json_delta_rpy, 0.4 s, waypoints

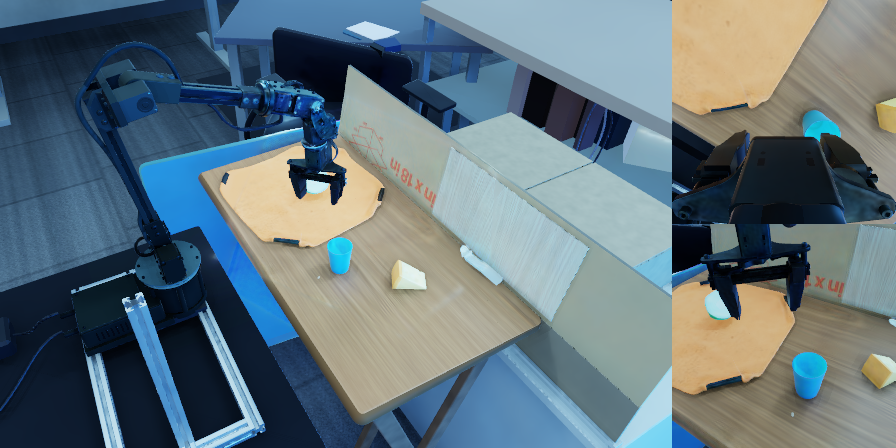R 258 -9 132, 3 -6 -100, 64 -76 6, 56. Camera -55 -646 670, 36 67 -65, 88 -48 0

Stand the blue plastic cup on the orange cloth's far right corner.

{"arm": {"position": {"x": 4.0, "y": -55.4, "z": -23.8}, "rotation": {"roll": 1.9, "pitch": 1.4, "yaw": 7.8}}}
